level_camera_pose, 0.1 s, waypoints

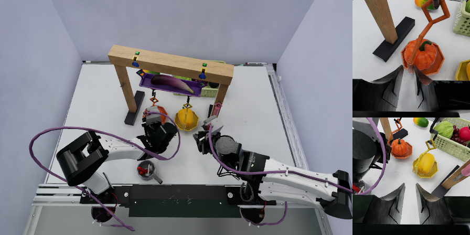R 92 739 361, -53 25 81, 84 2 54, 22. L -109 845 479, -29 24 93, 96 3 29, 22. Camera 944, 1 86 51, 100 -1 0
R523685340447525581584502554022 L473711370471524593596503529022

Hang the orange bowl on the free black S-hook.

R523685340447525581584502554021 L468700362485525596599504514021
